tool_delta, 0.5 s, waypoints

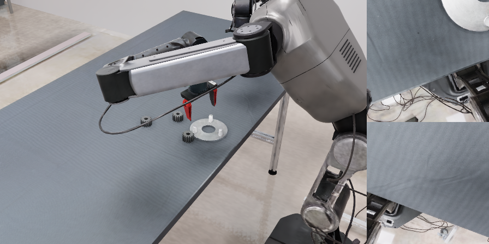R 224 708 1390, 2 99 -11, 19 10 98, 93. L 61 705 1090, 12 99 10, 79 -16 60, 92. Camera 874, 0 57 82, 100 0 0

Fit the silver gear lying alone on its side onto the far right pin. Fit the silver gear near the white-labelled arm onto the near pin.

R600435547503515448484 L534492547493507574486
